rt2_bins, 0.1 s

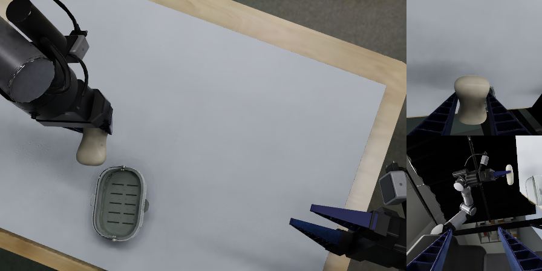R 263 -85 259, 1 99 15, -25 15 -96, 76. L 288 268 124, 0 -28 -96, 26 -93 27, 47. Camera 160 29 1125, 18 7 -98, 36 -93 0

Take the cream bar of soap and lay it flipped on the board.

0 128 128 128 128 128 128 66 129 136 123 139 128 127 180
